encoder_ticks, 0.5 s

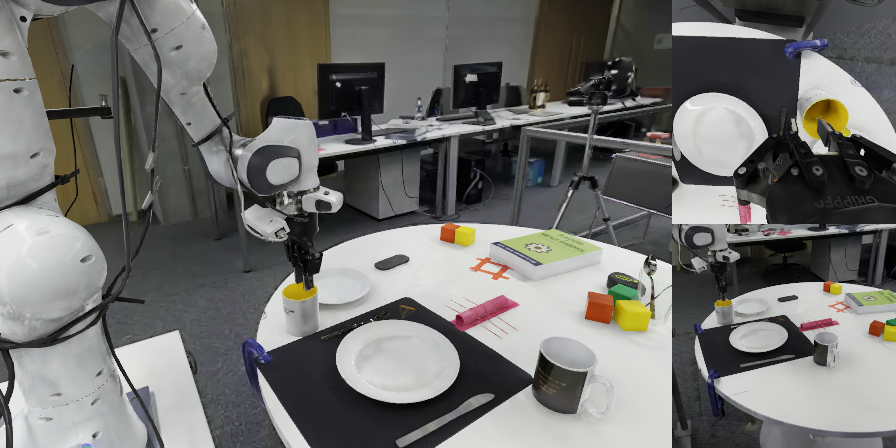R joints 22 1 -1 -148 0 149 14, 414 154 139, 0 0 -100, -10 99 0, 34. Camera 126 -581 577, 42 83 -37, 89 -46 -4
2295,2054,2034,362,2048,3738,2209,34

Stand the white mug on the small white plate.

2299,2066,2030,373,2045,3736,2215,34
